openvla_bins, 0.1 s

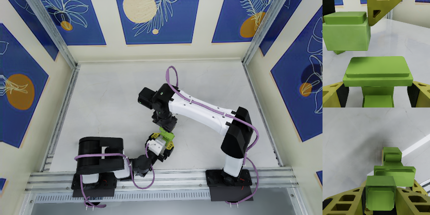R 15 85 759, 3 47 88, 80 51 -30, 31. L 19 147 797, 58 -64 51, 81 50 -30, 63. Camera 851, -1 -51 -86

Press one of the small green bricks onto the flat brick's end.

128 128 128 128 128 128 51 128 128 128 128 128 128 151
